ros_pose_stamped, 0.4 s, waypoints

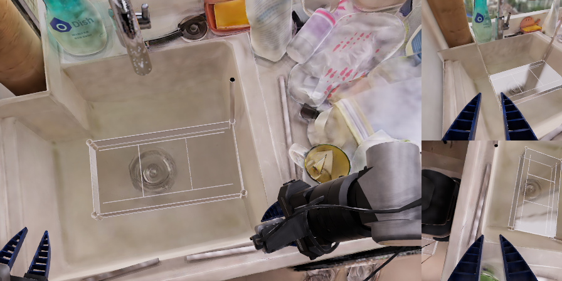R 246 -98 60, 3 46 -89, 97 18 13, 24. L 295 293 119, 85 -31 -42, -34 -94 1, 30. Camera 188 22 910, 26 -5 -96, -19 -98 0
right_pose: {position: {x: 0.2463, y: -0.0982, z: 0.0599}, orientation: {x: -0.609, y: -0.756, z: -0.196, w: 0.137}}
right_gripper: {position: 0.0241}
left_pose: {position: {x: 0.2948, y: 0.2926, z: 0.1194}, orientation: {x: 0.831, y: -0.145, z: 0.528, w: 0.097}}
left_gripper: {position: 0.0305}

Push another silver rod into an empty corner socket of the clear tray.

right_pose: {position: {x: 0.2169, y: -0.1092, z: 0.0489}, orientation: {x: -0.661, y: -0.681, z: -0.232, w: 0.214}}
right_gripper: {position: 0.0235}
left_pose: {position: {x: 0.2949, y: 0.2924, z: 0.1195}, orientation: {x: 0.831, y: -0.145, z: 0.528, w: 0.097}}
left_gripper: {position: 0.0309}
